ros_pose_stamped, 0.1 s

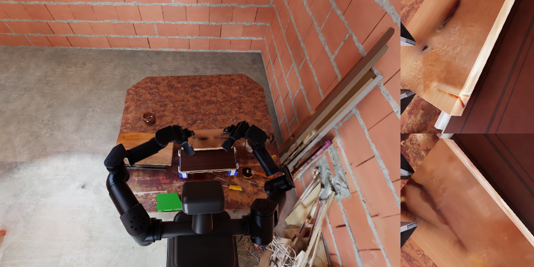R 568 -197 154, 41 15 -90, 53 76 37, 55. L 561 64 154, 42 -23 -88, -32 87 -38, 56. Camera -90 4 1328, 49 -1 -87, -4 -100 -1
right_pose: {position: {x: 0.5680, y: -0.1970, z: 0.1539}, orientation: {x: 0.314, y: 0.923, z: 0.140, w: 0.175}}
right_gripper: {position: 0.0548}
left_pose: {position: {x: 0.5606, y: 0.0642, z: 0.1536}, orientation: {x: -0.199, y: 0.949, z: -0.159, w: 0.186}}
left_gripper: {position: 0.0556}

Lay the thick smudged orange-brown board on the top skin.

right_pose: {position: {x: 0.5552, y: -0.1866, z: 0.1559}, orientation: {x: 0.307, y: 0.924, z: 0.149, w: 0.171}}
right_gripper: {position: 0.0538}
left_pose: {position: {x: 0.5478, y: 0.0556, z: 0.1592}, orientation: {x: -0.192, y: 0.949, z: -0.170, w: 0.185}}
left_gripper: {position: 0.0545}
